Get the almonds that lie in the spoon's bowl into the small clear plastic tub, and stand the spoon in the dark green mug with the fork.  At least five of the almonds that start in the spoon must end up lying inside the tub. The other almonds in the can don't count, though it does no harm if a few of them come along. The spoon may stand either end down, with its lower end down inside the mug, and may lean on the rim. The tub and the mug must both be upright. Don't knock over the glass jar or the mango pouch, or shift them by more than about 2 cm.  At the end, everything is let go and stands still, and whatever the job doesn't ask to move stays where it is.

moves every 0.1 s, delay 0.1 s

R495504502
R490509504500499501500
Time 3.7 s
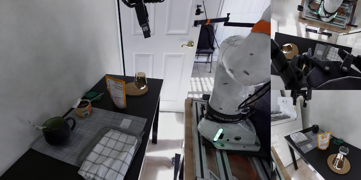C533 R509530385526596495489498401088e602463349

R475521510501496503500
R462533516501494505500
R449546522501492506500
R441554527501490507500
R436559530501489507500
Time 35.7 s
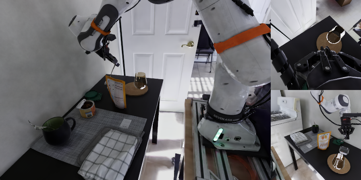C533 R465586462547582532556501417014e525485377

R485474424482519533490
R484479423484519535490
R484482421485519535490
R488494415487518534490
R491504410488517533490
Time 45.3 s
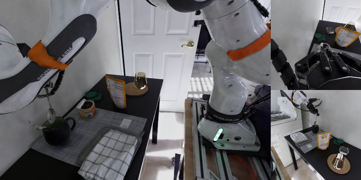C533 R410567369506557582600500493014e517492337

R501530500
R501539500
R500544500
R499546500
R498547501
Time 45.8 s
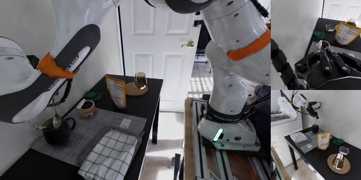C533 R412577369506558582600500492014e516492337

R497542501
R497537502
R495530503
R494526503
R493522503
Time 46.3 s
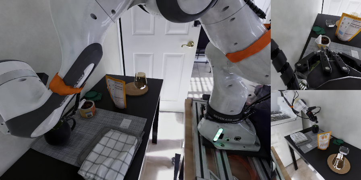C533 R415590368507558581600500492014e514496336

R493520503
R492515503
R492511504
R492509503
R492508503
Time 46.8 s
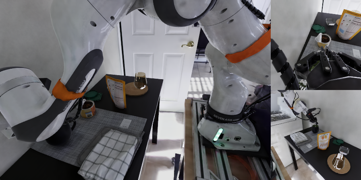C533 R415594368507558582600500492014e513497336

R492508503
R492508503
R492507503
R493505502
R494502500
R495500498
R497499498
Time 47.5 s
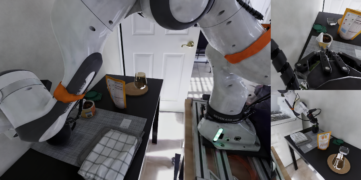C533 R413596370506557582600500493014e512499336

R499498498
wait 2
R502499501
R502499501
R502499501
R502499500
hold
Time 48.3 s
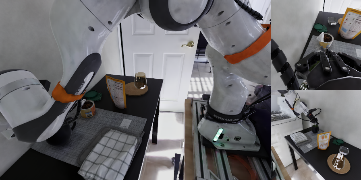C533 R412595369505558581600501493014e512499337

hold
hold
hold
hold
R500500500500500500526
R500500500500500500526
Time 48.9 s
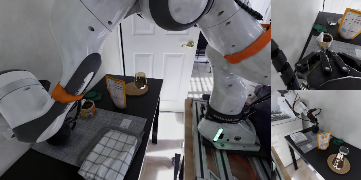C533 R413595369506558582600501493014e512499336

R500500500500500500526
R500500500500500500517
R500500500500500500509
hold
hold
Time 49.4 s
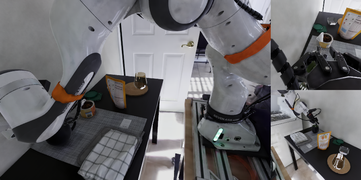C533 R413595369506558582600501493040e512499337

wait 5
R500491500
R500482500
R500461500
R501442500
R503440499
R505447498
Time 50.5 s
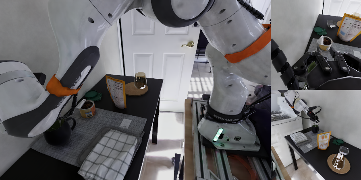C533 R411586370506557582600501492040e513497337

R506467497
R507485497
R507496498
R507501498
R507501498
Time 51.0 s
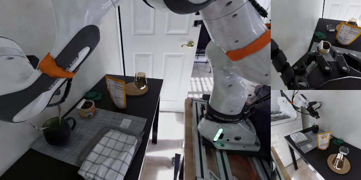C533 R411575370505557582600502492040e516492338

R507501498
R506500498
R505499499
R504498499
R503497500
R502498500
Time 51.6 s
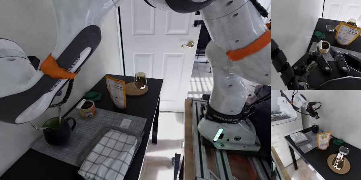C533 R412575369506557582600500493040e517492338

hold
hold
R499502499
R498502500
R498502500
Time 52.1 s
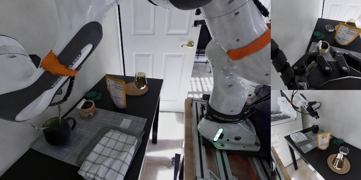C533 R413575369506557582600500492040e517491338

R498502500
R498502500
R498501500
R498501500
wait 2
R505505506499501499540
R512510512497501499540
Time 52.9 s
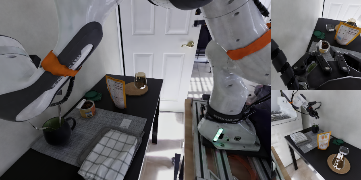C533 R413575369506558581600500493041e517491338

R520520524492504500540
R527527534488506502536
R529530541481513505527
R530531542477519508519
R526526534475525511509
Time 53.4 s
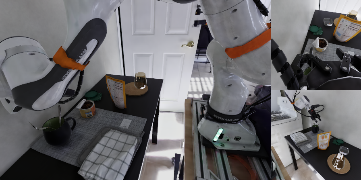C533 R419586378512569572599499485083e518488344

R521521525476528512500
R518517514478530512500
R516516507479531512500
R516516503480532513500
R517517502481532514500
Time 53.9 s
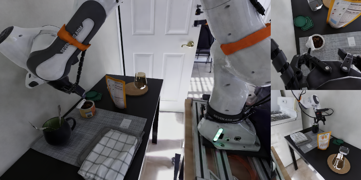C533 R426595389521589540587502451088e521484356

R518516503482532515500
R519516503483533516500
R517515502485533517500
R516515502487533518500
R513514503489535518500
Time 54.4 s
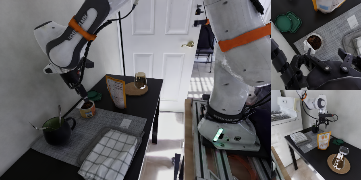C533 R429602393511599511560502420088e525481364

R511514503491536517500
R508513505494537514500
R504513506495538512500
R501513508497539510500
R499513511498539508500
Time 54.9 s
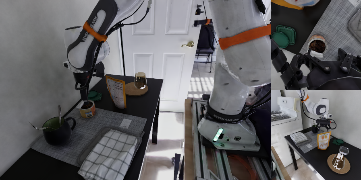C533 R430609397491600501517502401088e529478367

R498512512499537506500
R496513511499534504500
R495511507499526503500
R494509503500519502500
R495508500500511501500
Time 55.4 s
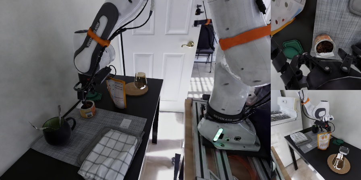C533 R429611403484599504475500403088e528478367

R496507498500506500500
R498506498500504499500
R498506498
R498506498
R498506497
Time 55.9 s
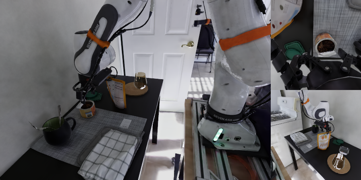C533 R429611403483598506468500405088e528479366

R498505497
R498504499
R497502500
R497500502
R498499502
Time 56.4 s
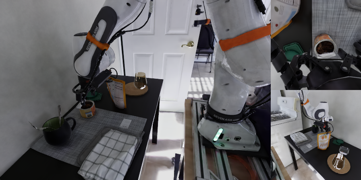C533 R429613402484599506467500406088e527480366

hold
hold
hold
hold
hold
hold
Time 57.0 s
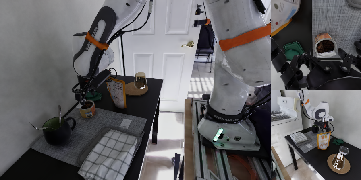C533 R428613403484598506467500406088e526480366

hold
hold
hold
R506500497500501500460
R512501493500503500460
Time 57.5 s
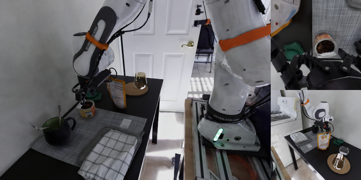C533 R428613402484599506467500406087e527480366

R522501486500507500460
R532500480501511501460
R537499474502515503460
R539498471503517505462
R532507475503514506471
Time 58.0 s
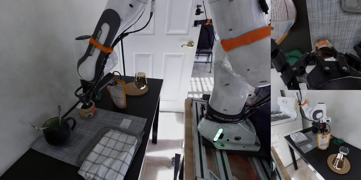C533 R434616398486599509456501410043e527479363

R523517481503511506481
R513524491502507505490
R504528499501504504500
R495524506501502504500
R488518507501501504500
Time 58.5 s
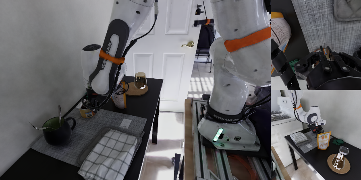C533 R440622392483598513446502416018e527478358

R483510507500501504500
R481504506499501504500
R481501505499501503500
R482501504499501503500
R484502504
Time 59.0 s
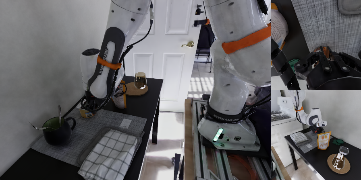C533 R436625395481597515446502416018e523482359

R485502503
R487503503
R489503502
R493503501
R497502499
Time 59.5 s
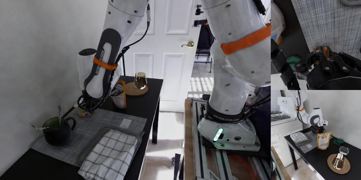C533 R432625397480597515446502416018e521484359

R499496497497500500540
R500490495498500501540
R497477495499500499540
R496464495500500498540
R493454497501499494540
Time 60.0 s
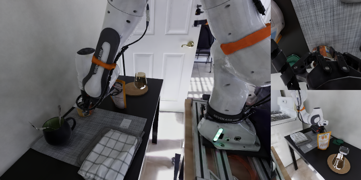C533 R430624397481597515446502416043e522484359

R491450499503498492540
R486464506506496488531
R483480510507495485522
R484494510507495487514
R483505512507495488500
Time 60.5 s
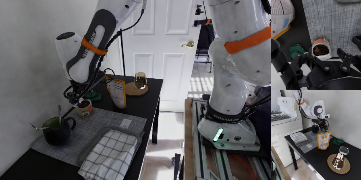C533 R426610397493598519451514414086e524481356

R483512513507495488500
R484513513507495488500
R485511511506495490500
R487509510505495491500
R490508509505494490500
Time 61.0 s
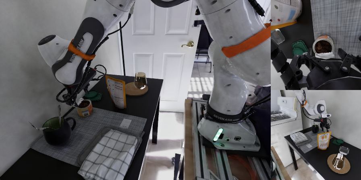C533 R422611401507596527457527414088e517488355

R492506509504494490500
R496506508503494491500
R499505507502495492500
R500505505502496495500
R499504503501496497500
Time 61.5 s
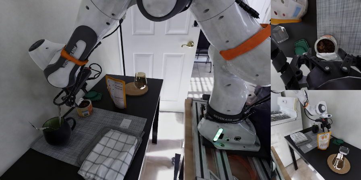C533 R421613404516593532463535414088e513494354

R499503501500497498500
R499502500500497498500
R499502500499497498500
R499502500499497499500
R499502500
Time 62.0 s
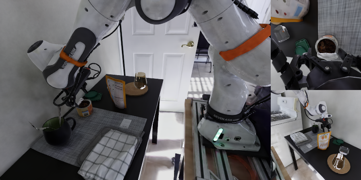C533 R421613404517593532464536414088e512495354

R500502500
hold
hold
hold
hold
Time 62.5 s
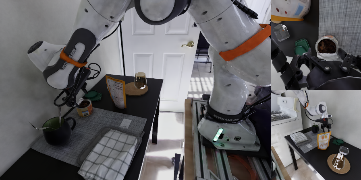C533 R421613405517593533466537413088e512495354

R499500499500500501460
R499500499500500501460
R499500499500500501460
R499501499499500501460
R500501499499500500460
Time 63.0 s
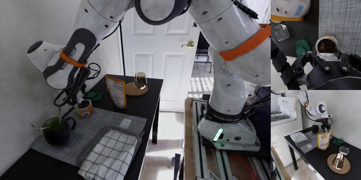C533 R421613404517593533467537413061e512495354

R500501500500500500462
R500501500500500500471
R500501500500500500481
R500501500500500500491
hold
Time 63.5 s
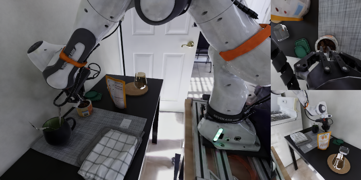C533 R421613404517593532466536413019e512496354

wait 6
R501502501500501500500
R502505502
R504508503500503500500
R505510504500504500500
R505511505500505500500
R504510505500505501500
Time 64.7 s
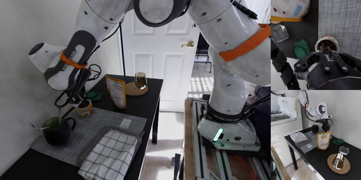C533 R422616405518593532466536413019e511496354

R503508504500505501500
R503507503500505501500
R503507503500505501500
R502506502501504501500
R502504502501504501500
